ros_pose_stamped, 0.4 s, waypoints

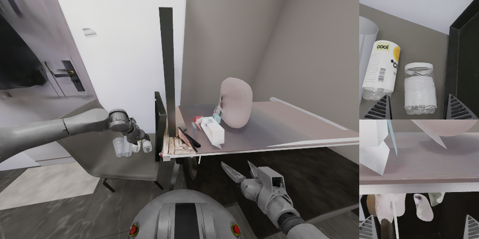R 332 -252 192, 92 2 -39, 3 -100 1, 119. L 560 289 116, 48 0 -88, 31 -94 16, 78. Base. Camera 37 26 648, 84 0 -55, 0 -100 0
right_pose: {position: {x: 0.3316, y: -0.2518, z: 0.1916}, orientation: {x: -0.833, y: -0.013, z: -0.553, w: 0.004}}
right_gripper: {position: 0.1191}
left_pose: {position: {x: 0.5602, y: 0.2895, z: 0.1164}, orientation: {x: 0.953, y: 0.175, z: 0.242, w: 0.042}}
left_gripper: {position: 0.0784}
base: {forward: 0.0000, left: 0.0000, turn_left: 0.000}

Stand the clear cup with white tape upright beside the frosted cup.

right_pose: {position: {x: 0.3316, y: -0.2518, z: 0.1918}, orientation: {x: -0.833, y: -0.013, z: -0.552, w: 0.004}}
left_pose: {position: {x: 0.5776, y: 0.2927, z: 0.1116}, orientation: {x: 0.972, y: 0.184, z: 0.133, w: 0.063}}
left_gripper: {position: 0.0802}
